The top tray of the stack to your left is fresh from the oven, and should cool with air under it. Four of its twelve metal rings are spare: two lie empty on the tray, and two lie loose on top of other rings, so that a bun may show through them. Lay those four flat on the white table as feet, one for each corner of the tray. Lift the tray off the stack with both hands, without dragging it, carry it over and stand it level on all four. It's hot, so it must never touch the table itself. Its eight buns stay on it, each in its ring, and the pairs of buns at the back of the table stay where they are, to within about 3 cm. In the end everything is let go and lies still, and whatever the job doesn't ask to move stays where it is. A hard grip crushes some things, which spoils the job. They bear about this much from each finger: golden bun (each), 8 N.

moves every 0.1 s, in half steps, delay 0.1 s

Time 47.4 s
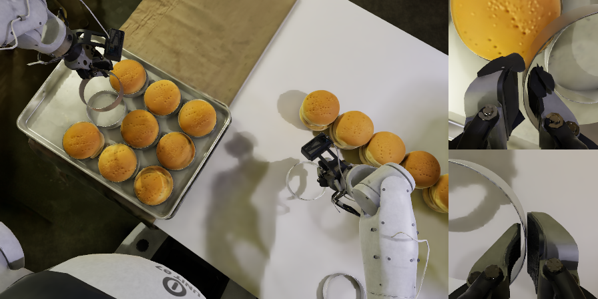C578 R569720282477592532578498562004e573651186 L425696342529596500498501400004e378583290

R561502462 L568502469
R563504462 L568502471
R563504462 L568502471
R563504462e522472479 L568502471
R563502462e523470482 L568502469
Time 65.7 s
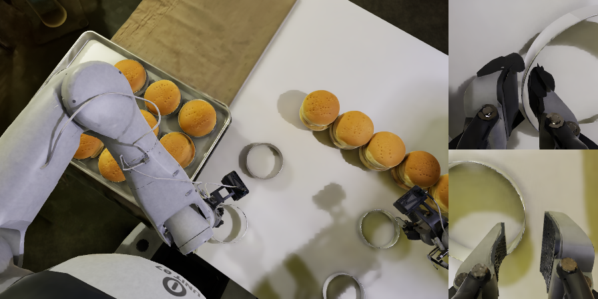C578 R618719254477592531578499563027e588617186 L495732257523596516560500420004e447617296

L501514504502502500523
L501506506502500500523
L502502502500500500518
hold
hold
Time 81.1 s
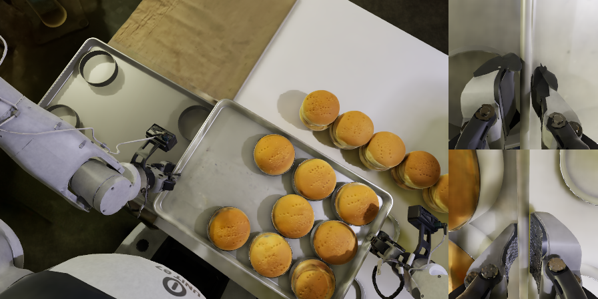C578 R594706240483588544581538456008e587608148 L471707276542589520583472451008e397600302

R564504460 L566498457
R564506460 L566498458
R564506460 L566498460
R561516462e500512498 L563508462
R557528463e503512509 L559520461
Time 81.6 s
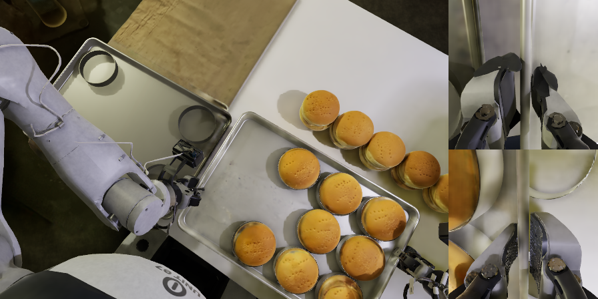C578 R610707231483588544582537456008e587609147 L486708267542588520583471451008e412610304

R542550469 L544540469e570536494
R526560476 L530550479e556530491
R511548484 L514538490
R500542488 L505532495
R499540494 L502532498
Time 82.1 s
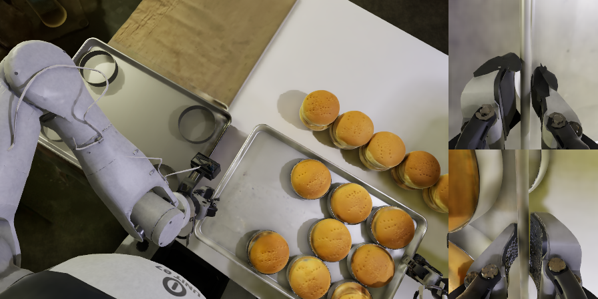C578 R616717228484588544581537455008e588611152 L493717263543588519582471451008e424618303

R497540491 L500532498
R496530489 L499522496
R495526491 L499516496
R497524491 L500516498
R499524492 L500514498
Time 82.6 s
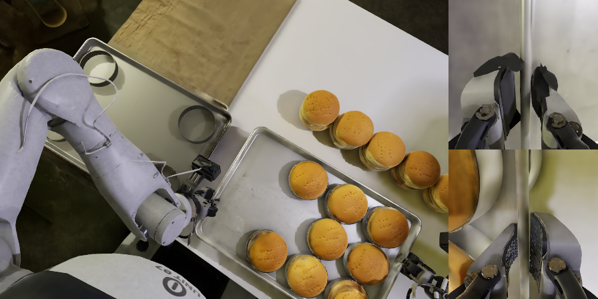C578 R616723228483588544581537455008e589613156 L493723263543588519582471451008e425622301

R497518491 L500510498
R497518491 L500510498
R499520492 L502512498
R499522492 L501514496
R497516491 L501508496
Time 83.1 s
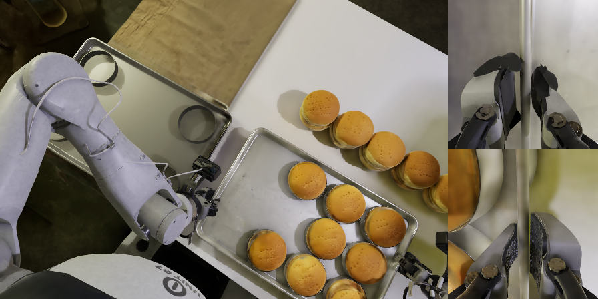C578 R616726228483588544581537455008e589614158 L493726263543588519582471451008e426623301

R497510491 L501502496
R497506493
R497506493
R497506493
R497506493
R499506494
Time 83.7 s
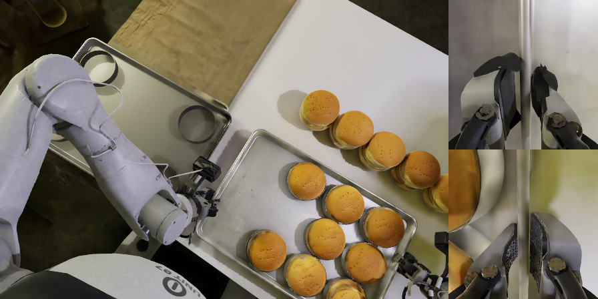C578 R616727227483589543581537455008e589614159 L493727263543588519582471451008e426624301

R499504496
R498502498
hold
hold
R500500500500500500519 L500500500500500500519
R500500500500500500519 L500500500500500500519
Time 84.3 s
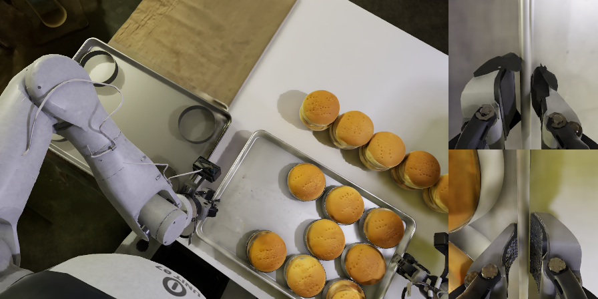C578 R616727227483589543581537454011e589614159 L493726263543588519582471451011e426624301

R500500500500500500515 L500500500500498500515
L494504501
L494504499
L496504499
L496502499
R503492496 L494492501
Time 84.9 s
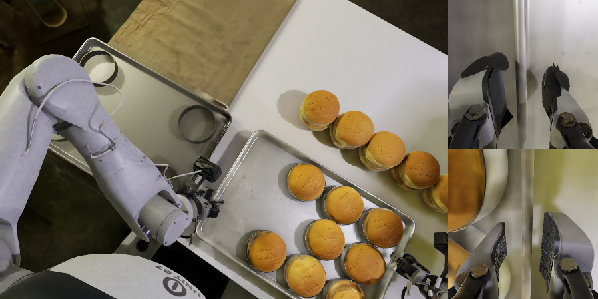C578 R616727227483588543581538455026e589614158 L493726263543588519582470452025e425623301

R507482493 L493480505
R514462490 L492460509
R520448489 L490446510
R517432497 L494430509
R510420502 L499420506
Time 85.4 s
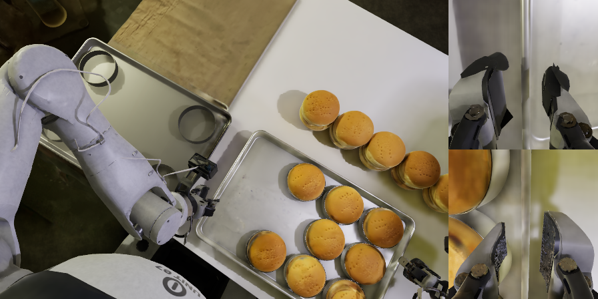C578 R619717224483589542581537454026e588612152 L490717264542589519583471452025e422617303

R505422505 L506422503
R503430507 L506430503
R501450504 L506448503
R501462504 L506462503e508456503
R502482502 L504480503e512466502
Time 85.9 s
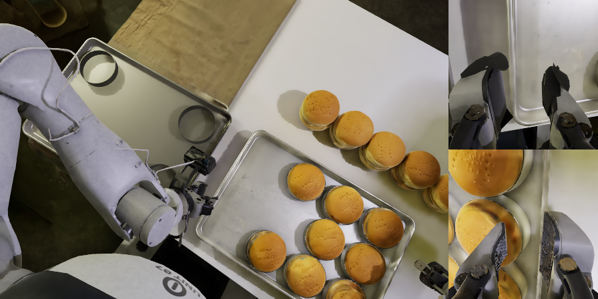C578 R619703225483589543581537455026e586610144 L490702264542589519583470453025e418609304

R502494502 L504490503
hold
hold
hold
hold
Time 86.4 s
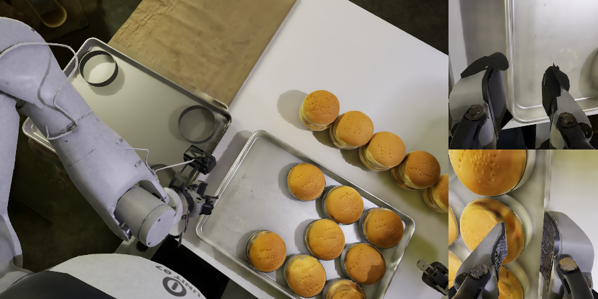C578 R619702225483589543581537455026e586610144 L491701264543588519582470452025e419606304

hold
hold
hold
hold
hold
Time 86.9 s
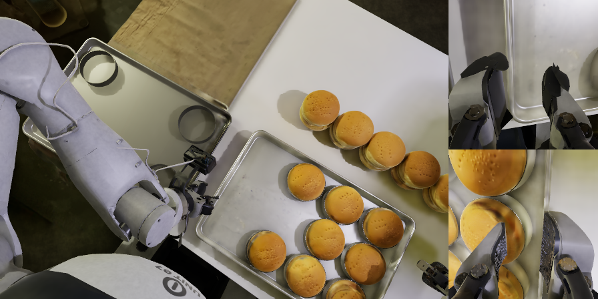C578 R619702225483589543581537455026e586610144 L491701264543588519582470452025e419606304

hold
hold
hold
hold
hold
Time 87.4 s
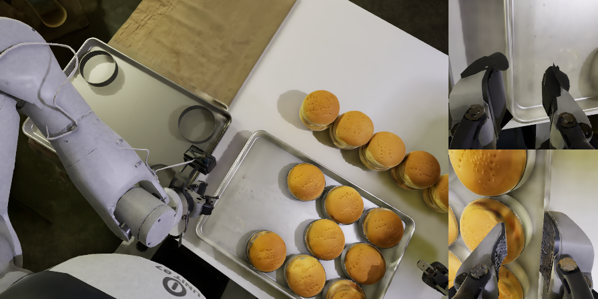C578 R619702225483589543581537455026e586610144 L491701264543588519582470452025e419606304

done
